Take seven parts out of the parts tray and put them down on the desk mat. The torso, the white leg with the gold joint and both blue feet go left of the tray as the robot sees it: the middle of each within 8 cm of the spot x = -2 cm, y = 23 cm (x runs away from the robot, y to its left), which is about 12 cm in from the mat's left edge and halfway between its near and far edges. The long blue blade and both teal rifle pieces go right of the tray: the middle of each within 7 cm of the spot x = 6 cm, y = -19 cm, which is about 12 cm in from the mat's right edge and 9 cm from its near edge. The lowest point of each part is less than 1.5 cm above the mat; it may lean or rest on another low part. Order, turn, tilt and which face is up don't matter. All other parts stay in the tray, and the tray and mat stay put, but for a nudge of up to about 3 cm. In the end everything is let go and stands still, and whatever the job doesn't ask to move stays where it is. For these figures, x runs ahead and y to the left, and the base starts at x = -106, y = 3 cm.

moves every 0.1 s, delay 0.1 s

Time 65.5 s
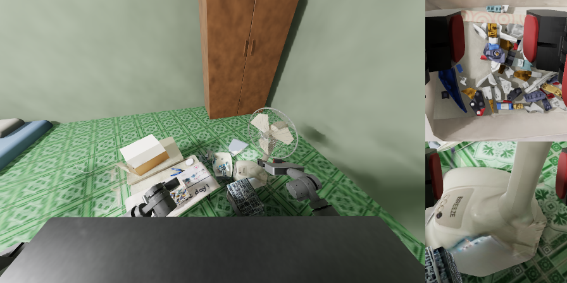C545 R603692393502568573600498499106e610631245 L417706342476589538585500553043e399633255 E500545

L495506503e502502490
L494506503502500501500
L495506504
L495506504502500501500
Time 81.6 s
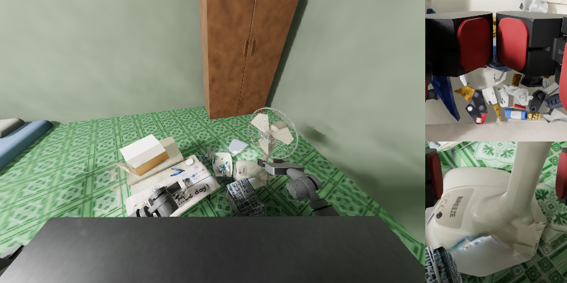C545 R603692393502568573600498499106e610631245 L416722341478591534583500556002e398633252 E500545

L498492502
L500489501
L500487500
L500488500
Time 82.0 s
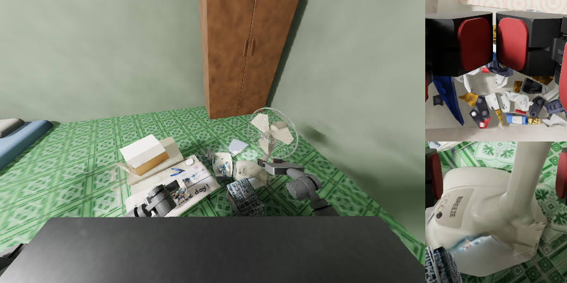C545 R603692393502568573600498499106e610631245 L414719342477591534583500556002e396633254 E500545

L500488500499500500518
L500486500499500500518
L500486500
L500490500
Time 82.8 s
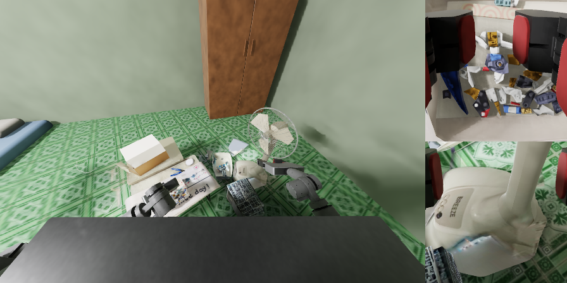C545 R603692393502568573600498499106e610631245 L415709341476590536583500555062e398633255 E500545

L501494497502500501527
L500498499500500500532e505501495
L500499500500500500508e505500496
hold
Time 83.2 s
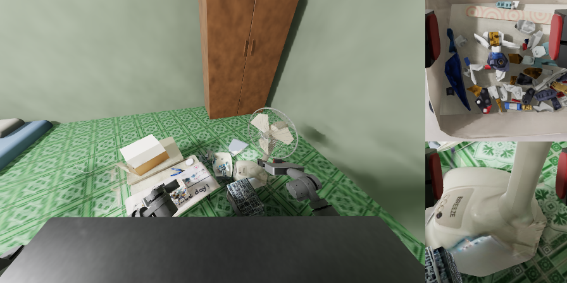C545 R603692393502568573600498499106e610631245 L415706339474589538583500555106e400633252 E500545

hold
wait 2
L505500497
L510500494500498500500
L512500493
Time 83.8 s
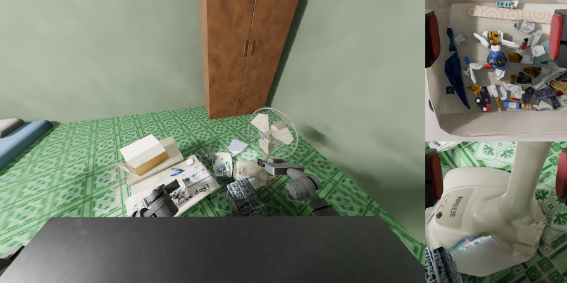C545 R603692393502568573600498499106e610631245 L417706339474588539583500556106e401633252 E500545

L512500493500498500500
L512500493
L512500493500498500500
L512500493e516499494
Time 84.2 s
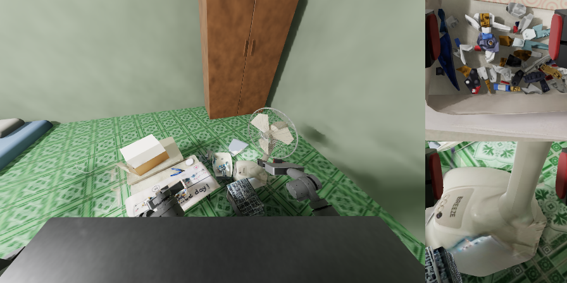C545 R603692393502568573600498499106e610631245 L422706336473589538582500558106e406633251 E500545

L512500493500498500500e516498494
L512500493
L508500495500498500500
L507505496
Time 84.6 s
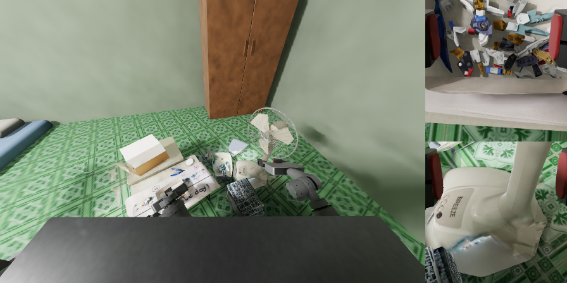C545 R603692393502568573600498499106e610631245 L427706333472589537580500560106e412633249 E500545

L508509495
L507510494500499500500
L507508496
L504510498
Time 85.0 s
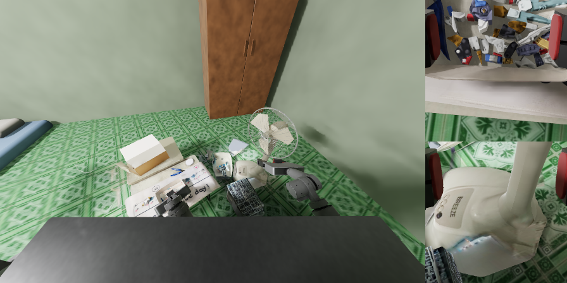C545 R603692393502568573600498499106e610631245 L429710331471589536579500561106e413633248 E500545

L502512499
L501513499
L500510499
L503506496
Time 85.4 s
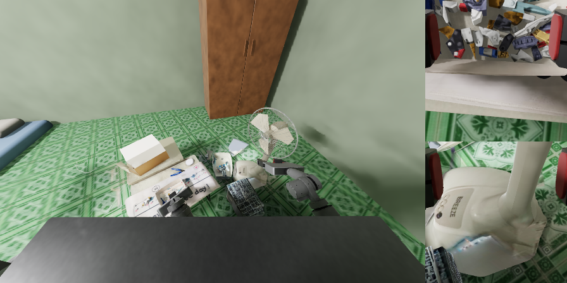C545 R603692393502568573600498499106e610631245 L431714331471588537579500562106e414633247 E500545

L506503492
L504502490
L502500490
L501500490
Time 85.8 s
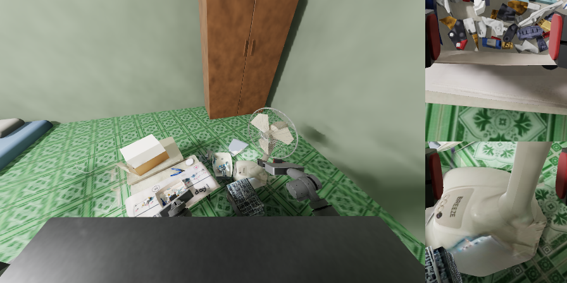C545 R603692393502568573600498499106e610631245 L432716328471588537579500561106e413633244 E500545

L501500490
L500500490500501500500
L500500489
L500500489e502500485
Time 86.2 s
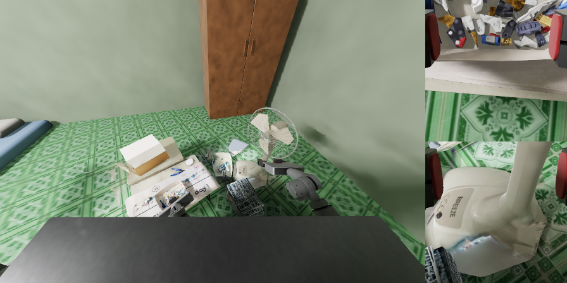C545 R603692393502568573600498499106e610631245 L433715324472588537580500561106e413633241 E500545

L500500490500501500500e503499483
L497499497
L496497504
L496492506
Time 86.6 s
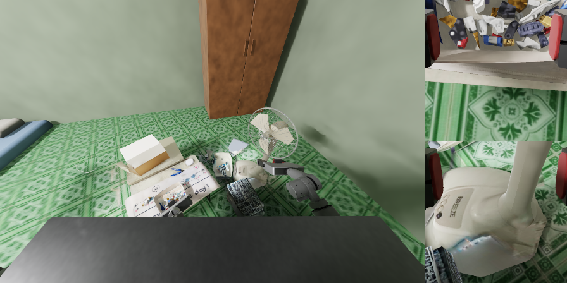C545 R603692393502568573600498499106e610631245 L432715321472588537580500560106e413633237 E500545

L496489505
L495488504
L496489504
L495491506500502500500
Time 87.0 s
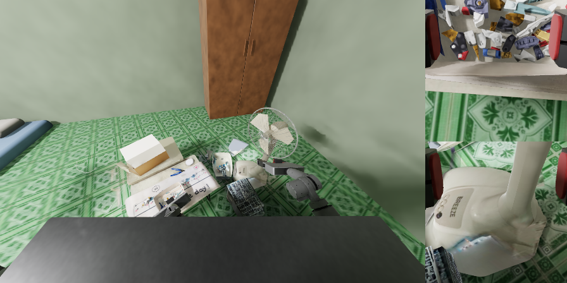C545 R603692393502568573600498499106e610631245 L430711323472588537580500560106e413633238 E500545

L493492507501503501500
L491492508501503501500e497500496
L491492508501503501500e497500495
L492493507501503501500
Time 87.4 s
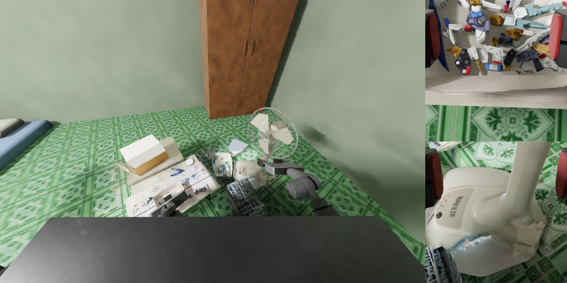C545 R603692393502568573600498499106e610631245 L427707326473588539582500557106e411634239 E500545

L492496507502504501500
L492499507502505501500
L493500507501505501500
L494500506501504501500e495500492
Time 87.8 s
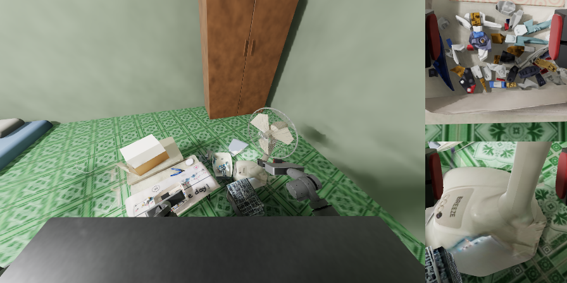C545 R603692393502568573600498499106e610631245 L424706329474586543585500552106e407634238 E500545

L494500505501503501500e497500489
L495499505501503500500
L496499505501503500500
L496500504501503501500
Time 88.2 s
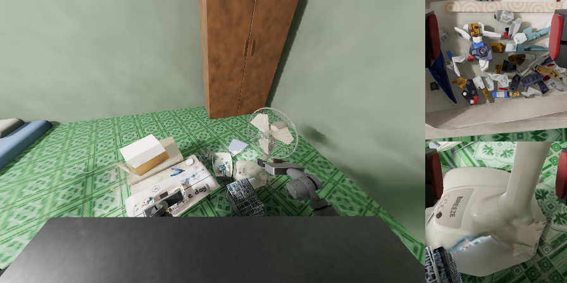C545 R603692393502568573600498499106e610631245 L422706332476586546588500547106e404634235 E500545

L496500503501502501500e499499490
L496500503501502500500e501499489
L497500502501502500500
L498500503
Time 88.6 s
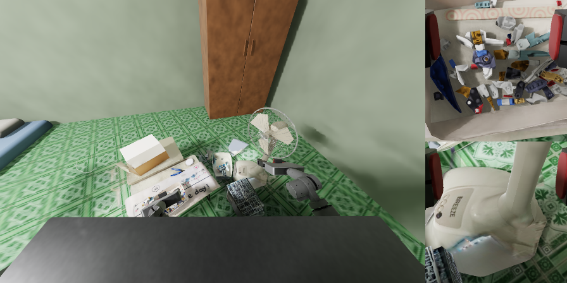C545 R603692393502568573600498499106e610631245 L420706333477585547590500544106e403634233 E500545

L497500503501502501500
L497500503
L497500502500502500500e501499493
L498500502e503499491
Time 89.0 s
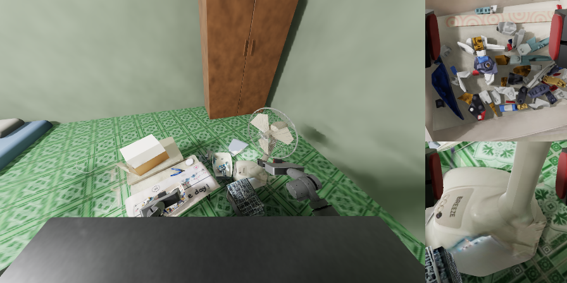C545 R603692393502568573600498499106e610631245 L419706334477584549591500542106e401634232 E500545

L497500502501501500500
L498500502501502500500
L498499503
L497499503501502501500
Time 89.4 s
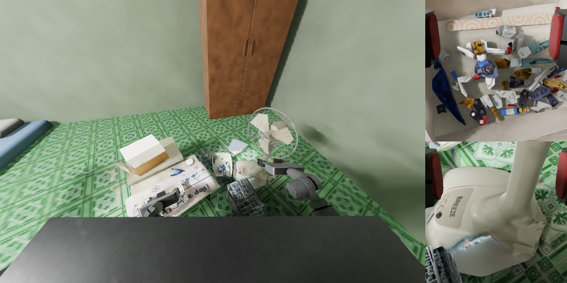C545 R603692393502568573600498499106e610631245 L418706335479584550592500540106e400634230 E500545

L498500503
L498500502e503499494
Le505499494
hold
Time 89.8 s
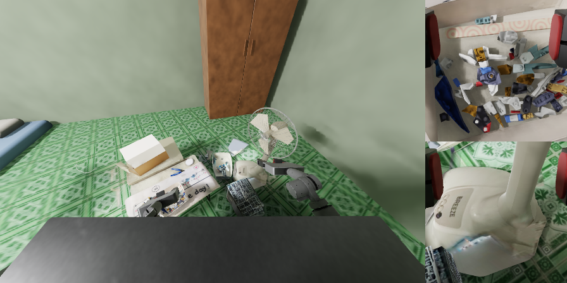C545 R603692393502568573600498499106e610631245 L417706336479583551592500538106e399634229 E500545

hold
hold
L501501499501501500495
L501502497501502500495
L501502496501501501495
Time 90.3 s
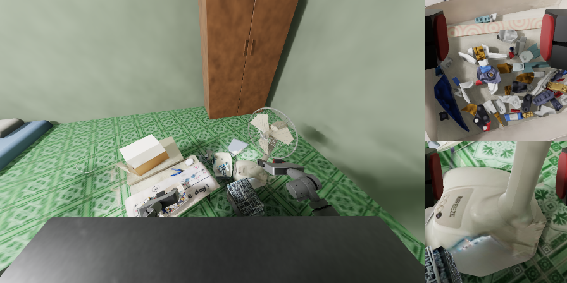C545 R603692393502568573600498499106e610631245 L417707335479583552593500538099e400634227 E500545

L500502497502501501495
L500502498502501501495e500497486
L500503497502501501495e503497485
L501503496502501500495
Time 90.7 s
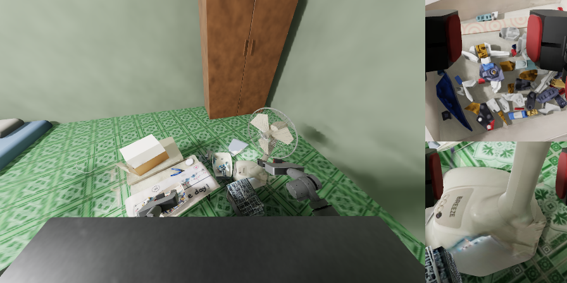C545 R603692393502568573600498499106e610631245 L417708334479581554593500536079e398633223 E500545

L501502496501501500495
L501502497501501501495
L500502497502501501495
L500506498501501500496e502496487
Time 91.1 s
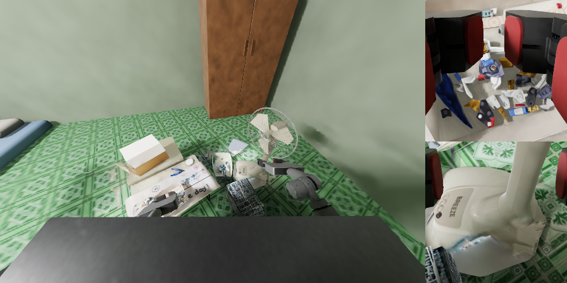C545 R603692393502568573600498499106e610631245 L418708333479580557594500535049e398632220 E500545

L500509500500500500495e505497490
L499509499500500500512
L500509500500500500495
L500509500500500500510
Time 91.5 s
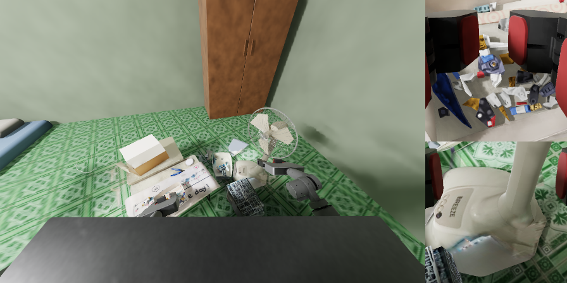C545 R603692393502568573600498499106e610631245 L418712333480579557594500534038e398632217 E500545

L500509500500500500495
L500509500500500500526
L500510499
L500510500500500500505
